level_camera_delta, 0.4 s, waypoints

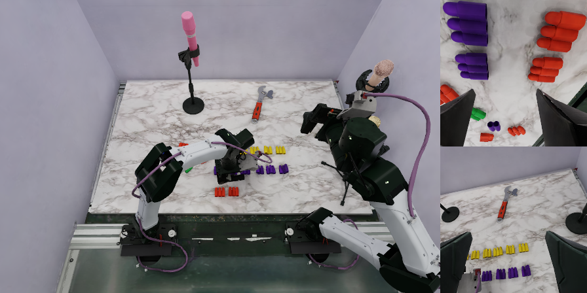R 291 544 420, 3 15 99, 98 18 -6, 87. L 7 889 392, 9 100 1, 13 0 -99, 69. Camera 947, 0 86 51, 100 0 0

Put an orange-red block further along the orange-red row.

R500500500500500500501 L427500592504474482501
